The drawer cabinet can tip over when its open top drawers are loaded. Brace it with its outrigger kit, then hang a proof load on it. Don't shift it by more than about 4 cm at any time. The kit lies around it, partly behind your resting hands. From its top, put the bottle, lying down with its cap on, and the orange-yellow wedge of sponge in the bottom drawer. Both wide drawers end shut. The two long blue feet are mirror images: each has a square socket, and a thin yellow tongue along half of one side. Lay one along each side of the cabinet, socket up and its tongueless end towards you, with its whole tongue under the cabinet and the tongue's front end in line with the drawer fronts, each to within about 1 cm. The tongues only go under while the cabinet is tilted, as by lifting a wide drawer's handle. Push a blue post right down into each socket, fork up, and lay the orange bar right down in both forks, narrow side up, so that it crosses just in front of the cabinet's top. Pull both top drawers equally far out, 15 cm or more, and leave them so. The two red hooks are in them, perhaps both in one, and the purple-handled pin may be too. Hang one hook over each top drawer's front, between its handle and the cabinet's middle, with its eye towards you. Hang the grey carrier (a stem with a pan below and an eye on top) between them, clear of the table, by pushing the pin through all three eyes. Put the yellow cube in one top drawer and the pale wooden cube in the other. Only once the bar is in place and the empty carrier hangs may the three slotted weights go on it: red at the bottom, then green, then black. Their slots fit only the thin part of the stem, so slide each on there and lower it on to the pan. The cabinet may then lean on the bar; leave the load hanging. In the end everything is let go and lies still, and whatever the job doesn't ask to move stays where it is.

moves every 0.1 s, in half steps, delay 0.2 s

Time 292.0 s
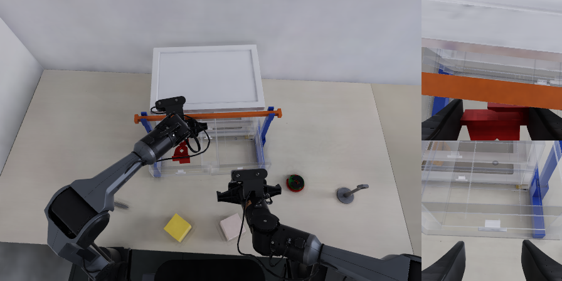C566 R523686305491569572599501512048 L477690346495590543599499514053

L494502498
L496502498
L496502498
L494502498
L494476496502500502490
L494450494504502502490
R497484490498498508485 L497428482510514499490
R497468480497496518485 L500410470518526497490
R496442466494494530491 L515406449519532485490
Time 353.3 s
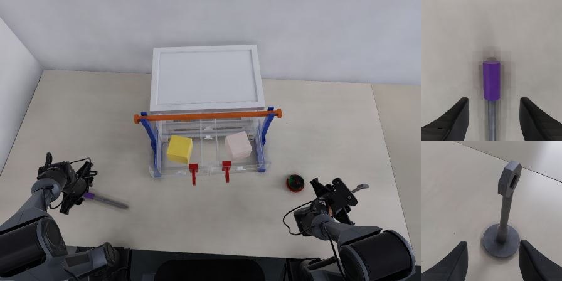C566 R604714299572555543553498415043 L396724305490599503531500595042

L488548505
L490534505
L494526504
L496514504
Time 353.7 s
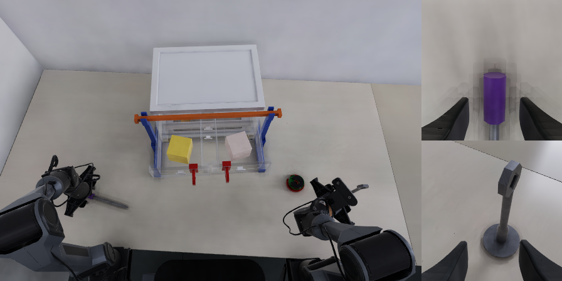C566 R604714299572555543553498415043 L395732305490599503530500595042

L498508502
hold
hold
L498500500500500502460
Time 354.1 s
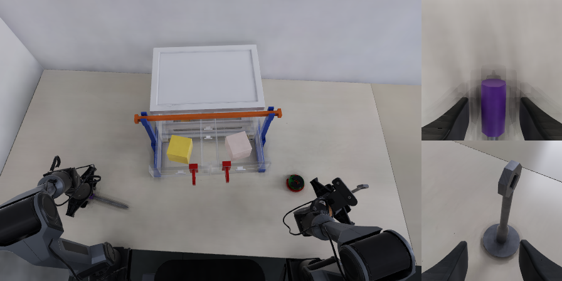C566 R604714299572555543553498415043 L395734305489599504530500595042

L498502500500500502460
L498502500500500502472
L498500500500500500481
L500500500500502500481
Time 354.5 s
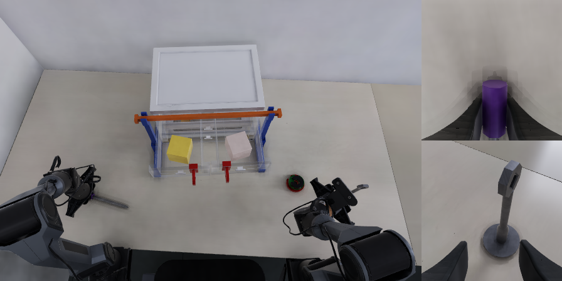C566 R604714299572555543553498415043 L394734305489599503529500596019

L500502500500502500481
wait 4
L496478502500498500490
L494454506500494500490
L477454519502480500490
L462462532502464500490
L452476541504454500490
